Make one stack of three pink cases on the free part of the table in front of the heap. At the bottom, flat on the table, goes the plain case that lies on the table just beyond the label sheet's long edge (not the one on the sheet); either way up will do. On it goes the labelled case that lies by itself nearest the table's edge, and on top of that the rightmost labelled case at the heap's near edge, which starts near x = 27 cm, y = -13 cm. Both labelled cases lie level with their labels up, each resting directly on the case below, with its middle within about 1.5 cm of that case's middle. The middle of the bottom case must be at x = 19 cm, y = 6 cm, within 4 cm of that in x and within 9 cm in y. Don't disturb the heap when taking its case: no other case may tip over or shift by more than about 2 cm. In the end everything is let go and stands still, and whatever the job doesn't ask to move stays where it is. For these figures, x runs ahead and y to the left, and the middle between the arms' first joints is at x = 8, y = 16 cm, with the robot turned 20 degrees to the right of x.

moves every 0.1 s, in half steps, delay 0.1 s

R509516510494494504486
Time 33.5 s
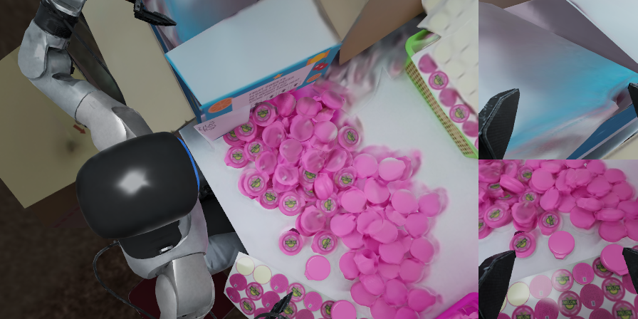C580 R533695209555559560572503431083e472688182 L469678354579560495495497400082e414665318

R518530520488490508486
R530554533478484513492
R537568541470480516500
R539582544467476519500
R536588540465476523500
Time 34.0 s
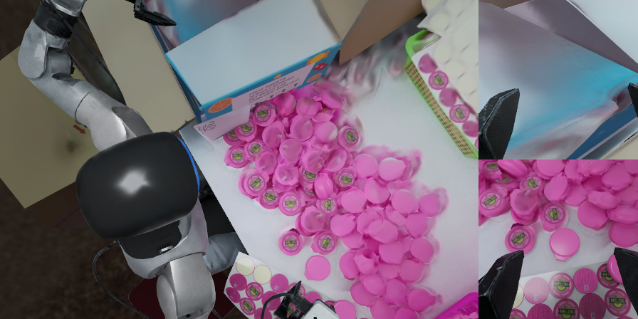C580 R538704216543570558580500440069e481686181 L469678354579560495495497400082e414665318

R530596533467478523500
R525598529468478521500
R517586517472482517500
R511570511475484514500
R506540502484490507500
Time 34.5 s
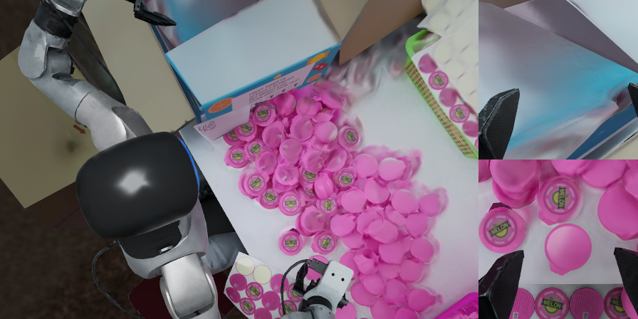C580 R544722224521586546589502455069e496683182 L469678354579560495495497400082e414665318

R506516500493496501500
R507500499
R509492499
R511490500
R511490500
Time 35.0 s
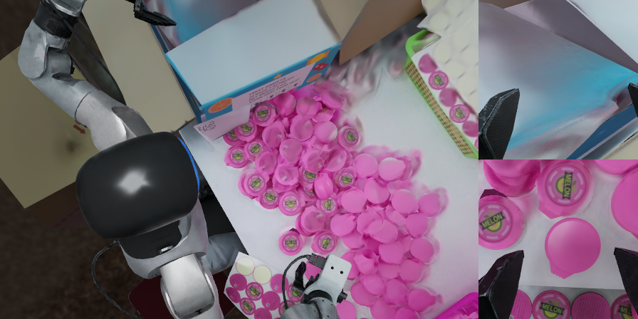C580 R543727224516589543590504457069e499683184 L469678354579560495495497400082e414665318

R511490500
R508492501
R504496500
hold
hold
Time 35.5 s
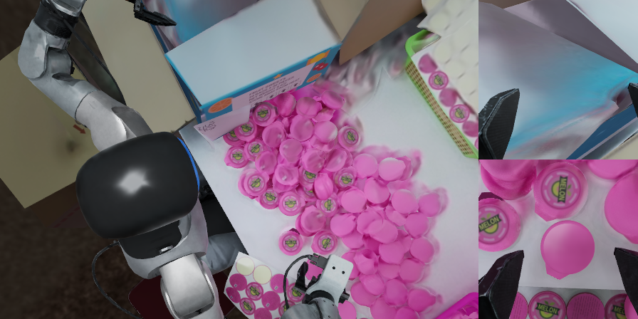C580 R545726224518589542590502457069e499683184 L469678354579561495495497400082e414665318

hold
hold
R499512502
R500524504
R500536504
R499538504
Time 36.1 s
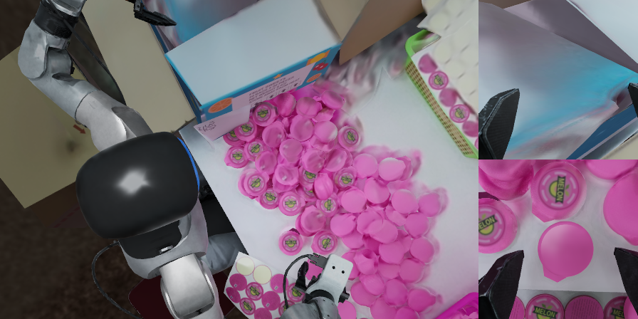C580 R545728224519589542590501457069e499684184 L469678354579560495495497400082e414665318

R499534504
R497532503
R497526503
R497518503
R496512500
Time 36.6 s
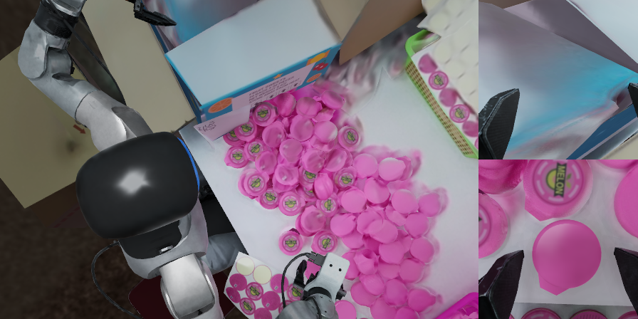C580 R545734224519589542590501457069e498686185 L469678354579560495495497400082e414665318

R495508502
R495506502
R495506502
R495506502
R497504503
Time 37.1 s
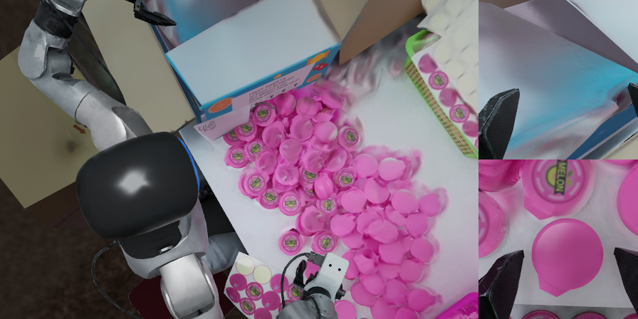C580 R545734224519589542590501457069e498687185 L469678354579560495495497400082e414665318

hold
hold
hold
hold
R500500500500500500475
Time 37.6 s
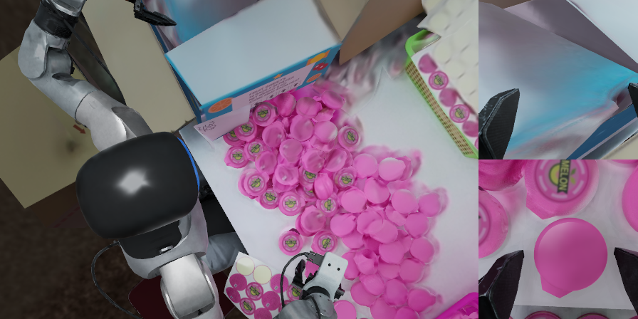C580 R545735225518589542590502457069e498687185 L469678354579560495495497400082e414665318

R500500500500500500475
R500500500500500500486
R500500500500500500490
R500500500500500500490
R500500500500500500490
R498490495
R496482490
R486460492500488500490
